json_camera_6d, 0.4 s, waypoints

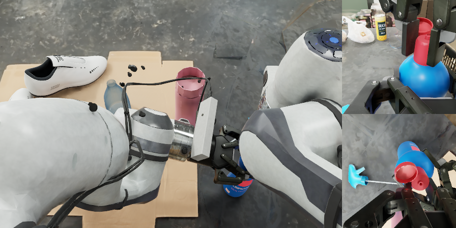R 188 83 653, -2 49 87, -80 52 -31, 27. L 201 114 691, 96 27 12, -18 86 -48, 62. Camera 855, 0 -49 -87
{"right": {"position": [0.188, 0.083, 0.653], "rotation": [0.602, 0.700, -0.383, -0.798, 0.518, -0.307], "gripper": 0.027}, "left": {"position": [0.201, 0.114, 0.691], "rotation": [0.228, -0.437, -0.870, -0.183, 0.858, -0.479], "gripper": 0.062}}

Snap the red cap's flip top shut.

{"right": {"position": [0.191, 0.087, 0.656], "rotation": [0.582, 0.704, -0.408, -0.813, 0.485, -0.323], "gripper": 0.005}, "left": {"position": [0.197, 0.112, 0.695], "rotation": [0.230, -0.446, -0.865, -0.170, 0.857, -0.487], "gripper": 0.023}}
